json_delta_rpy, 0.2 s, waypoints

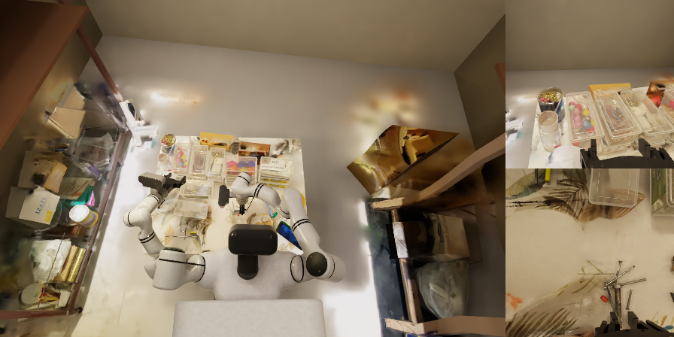R 333 29 39, 0 1 -100, 100 0 0, 21. L 421 330 208, 78 -22 -59, -24 -97 4, 64. Camera -122 6 1365, 46 -2 -89, 0 -100 2

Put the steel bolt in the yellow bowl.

{"right": {"position": {"x": -0.2, "y": 1.8, "z": -5.3}, "rotation": {"roll": -0.1, "pitch": 0.0, "yaw": 0.2}, "grip": 0.31}}
